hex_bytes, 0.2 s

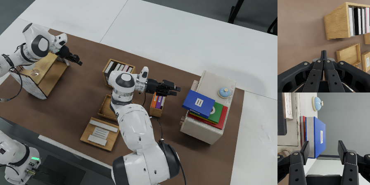R 193 889 520, 97 19 -12, 18 -98 -11, 54. L -364 988 780, 54 84 1, 75 -48 -46, 1. Camera 1189, 0 87 50, 100 0 0

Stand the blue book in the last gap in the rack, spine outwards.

79771582B71A87F79F622800800800800800800FC4
